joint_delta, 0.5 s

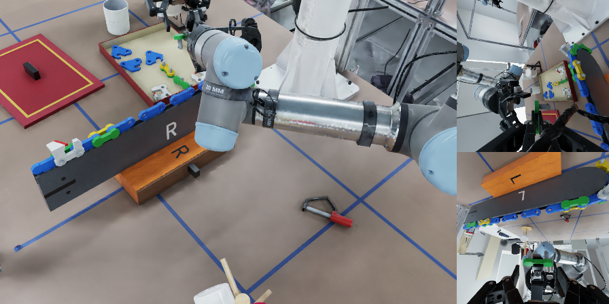R joints 34 -72 113 -24 103 -161, 417 -60 352, 32 85 -41, -94 35 1, 76. L joints -45 -141 -71 -185 -148 73, 425 -38 341, -32 -85 -42, 14 39 -91, 8. Camera 936 621 904, -47 -46 -75, -75 66 7

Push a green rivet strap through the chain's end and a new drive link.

R497511488500497499499 L500500500499500500492
